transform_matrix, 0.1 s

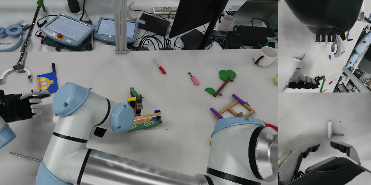R 459 201 76, -4 -11 -99, 47 88 -12, 26, tips 24 109 203, 29 147 205, 11 102 144, -14 105 142, -31 108 141. L 614 329 124, 43 -90 -4, 17 13 -98, 23, tips -29 101 209, -31 139 211, -15 98 148, 10 103 143, 26 109 141. Camera 189 -13 804, 52 -6 -85, -5 -100 4
right matrix: -0.882 0.469 -0.042 0.459 0.471 0.875 -0.111 0.201 -0.015 -0.118 -0.993 0.076; gripper: 0.026; thumb: 0.024 0.109 0.203; index: 0.029 0.147 0.205; middle: 0.011 0.102 0.144; ring: -0.014 0.105 0.142; little: -0.031 0.108 0.141
left matrix: -0.886 0.172 0.430 0.614 -0.412 0.128 -0.902 0.329 -0.211 -0.977 -0.043 0.124; gripper: 0.023; thumb: -0.029 0.101 0.209; index: -0.031 0.139 0.211; middle: -0.015 0.098 0.148; ring: 0.010 0.103 0.143; little: 0.026 0.109 0.141

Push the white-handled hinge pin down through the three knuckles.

right matrix: -0.903 0.428 -0.025 0.456 0.428 0.896 -0.122 0.215 -0.030 -0.120 -0.992 0.064; gripper: 0.032; thumb: 0.024 0.110 0.203
left matrix: -0.886 0.172 0.430 0.613 -0.412 0.128 -0.902 0.331 -0.211 -0.977 -0.043 0.124; gripper: 0.030; thumb: -0.028 0.102 0.209; index: -0.031 0.138 0.211; little: 0.026 0.109 0.140
